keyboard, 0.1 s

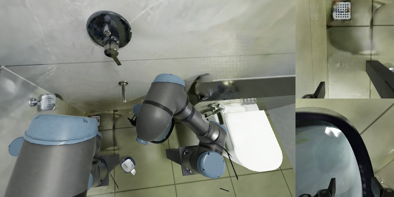R 16 1087 213, 10 100 0, -80 8 59, 58. L -470 858 -7, 0 100 0, 99 0 10, 87. Camera 1457, 6 94 35, 100 -6 0

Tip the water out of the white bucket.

R> f1 w2 q1
